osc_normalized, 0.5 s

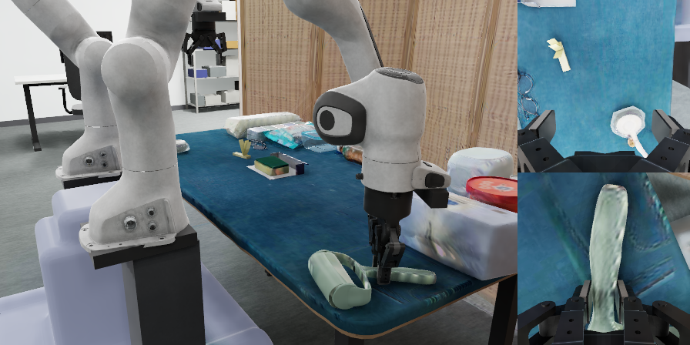R 282 -631 24, 0 1 -100, -47 -88 -1, 21. L 335 250 319, -1 0 -100, -100 3 1, 85. Camera -219 -1110 411, 46 84 -30, 87 -48 -1

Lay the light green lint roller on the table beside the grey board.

[0.017, 0.123, 0.324, -0.005, 0.000, -0.071, 1.00, 0.000, 0.000, 0.000, 0.000, 0.000, 0.000, -1.00]
